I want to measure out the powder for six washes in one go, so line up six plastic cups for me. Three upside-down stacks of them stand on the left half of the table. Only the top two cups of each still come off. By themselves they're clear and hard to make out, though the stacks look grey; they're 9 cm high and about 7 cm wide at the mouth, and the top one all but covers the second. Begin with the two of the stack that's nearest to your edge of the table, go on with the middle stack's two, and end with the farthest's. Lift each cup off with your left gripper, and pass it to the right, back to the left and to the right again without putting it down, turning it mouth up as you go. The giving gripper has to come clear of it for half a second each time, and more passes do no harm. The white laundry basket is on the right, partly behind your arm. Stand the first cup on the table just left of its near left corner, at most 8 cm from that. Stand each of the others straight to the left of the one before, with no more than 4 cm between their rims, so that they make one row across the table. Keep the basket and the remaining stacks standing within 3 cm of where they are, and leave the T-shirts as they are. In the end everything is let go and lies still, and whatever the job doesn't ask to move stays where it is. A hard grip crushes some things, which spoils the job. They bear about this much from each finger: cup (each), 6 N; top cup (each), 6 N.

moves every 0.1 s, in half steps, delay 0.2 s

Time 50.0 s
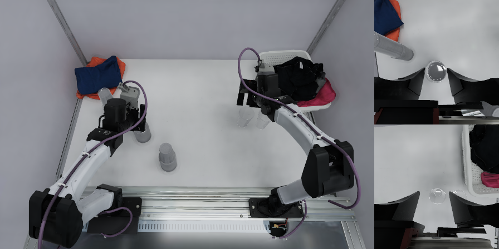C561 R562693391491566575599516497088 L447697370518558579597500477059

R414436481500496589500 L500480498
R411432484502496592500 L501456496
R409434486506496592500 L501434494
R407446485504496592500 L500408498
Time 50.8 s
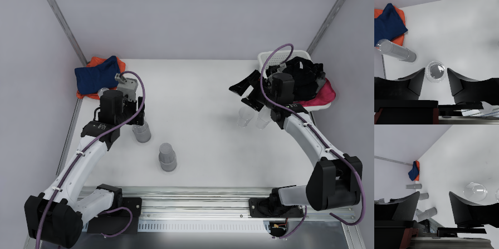C561 R544680389453543577559580491088 L447682371519556581597500477059

R400426482514496592500 L555432489482496452500
R403426485513496584500 L577478487475494433500
R407434487511498573500 L594496488473494422500
R436456493507500550500 L604492498479494415500
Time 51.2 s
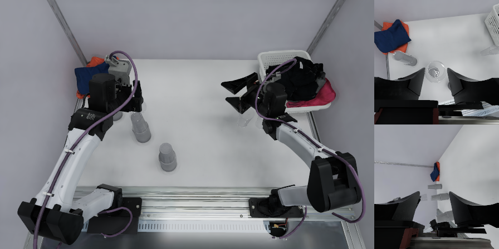C561 R530672387441518579523597495088 L451667372524553582597486480059

R465472494507500532500 L612490508484494410500
R491488496505502517500 L614494512484494408500
R497504495502500511500 L613490514486494406500
R493516493499498506500 L611480516491492405500
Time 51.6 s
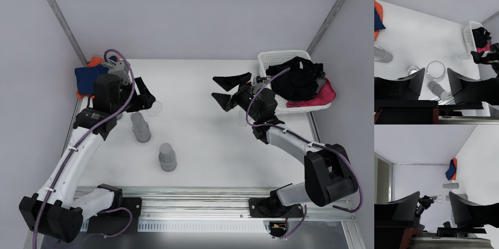C561 R523665387440503580504600499088 L463668372539548579586450487059

R491522492 L611472518493492405500
R491526492 L608466519495492406500
R491526492496496501500 L606460521495490404500
R491528492496496501500 L602452520495490404500
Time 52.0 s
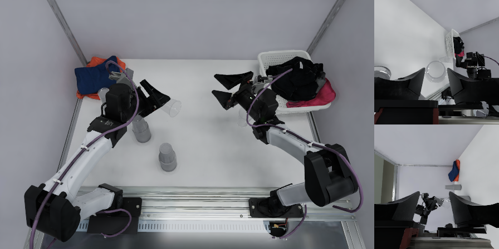C561 R523664387441501581501600500088 L478671373552534578560420495059

R491528492496496499500 L596440519497488404500
R491528492496496499500 L593436523499486413500
R491528492496496499500 L591438522502486423500
R491528492496496499500 L562454519502488443500
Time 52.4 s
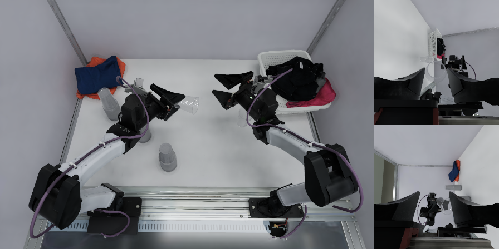C561 R523663387441501581501600500088 L494672374559517579525403502059

R489528492496496499500 L528468515503490462500
R491526492496496499500 L500472512504490476500
R491518492 L497476508505494485500
R491506492 L499484506502496490500
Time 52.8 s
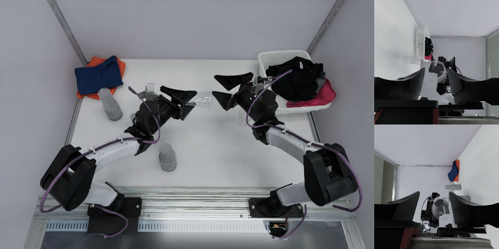C561 R523666387441503581502600498088 L502669376559505581505400502059

R491504492 L501494504499498494500
R493506493
R493506495
R493506495 L502502502
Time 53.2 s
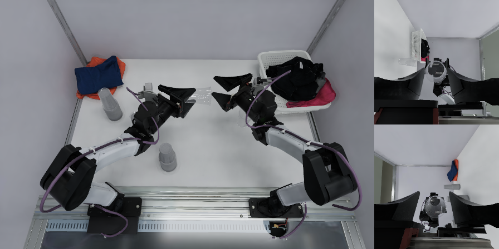C561 R523666387441503580502600498088 L502667376558502582503400500059

R493506495 L502502502
R493506495 L502502502
R493506495 L502504502
R493506495 L502504502
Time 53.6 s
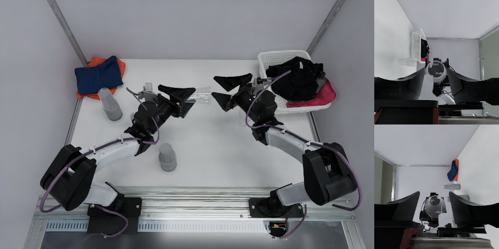C561 R523666387441502580502600499088 L502666376557501582502400500059

R495504495 L502504502
R496502497 L502504502
L502504502
hold
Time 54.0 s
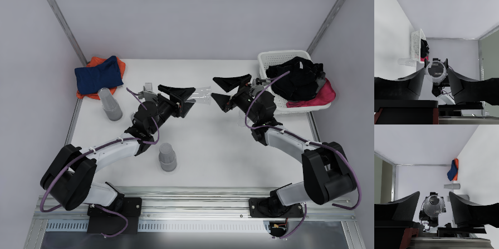C561 R522667386440502580502600498088 L502666376557501582501400501059

hold
hold
hold
hold
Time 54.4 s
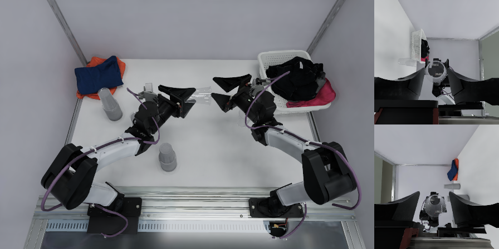C561 R522667386440502580502600498088 L502667377557502582501400502059

R490500490500496500500 L500498500
R479500482500494500500 L500496500
R461500469500488500500
R450498463500484502500
R450494463500484502500
R456494464502486502500
R466494472502490500495
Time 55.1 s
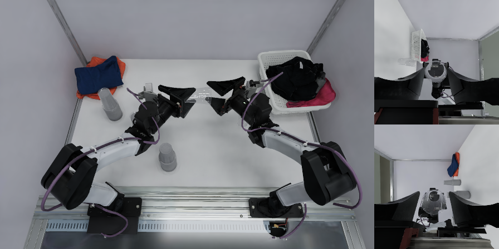C561 R514668381434503575502600498088 L502667377557502582501400502059

R475494479502492500495 L500498500
R488494490502496500495
R497494495502498500495
R500494500502500500495
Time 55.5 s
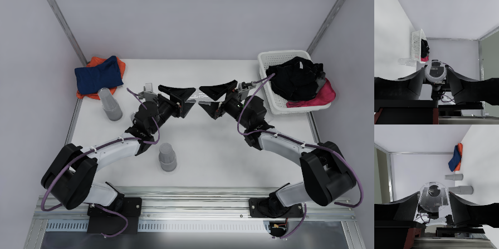C561 R509668377429503571501600498084 L502667377557502582501400502059

R502494500502500500495
R502494500502500500495
R502494500502500500495
R502494500502500500495
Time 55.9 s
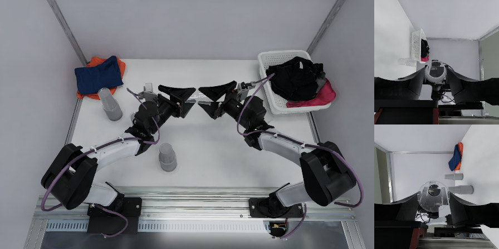C561 R509668377429503571501600498078 L502667377557502582501400502059

R502494500500500500495
R502494500500500500495
R502494500502500500495
R502494500500500500495
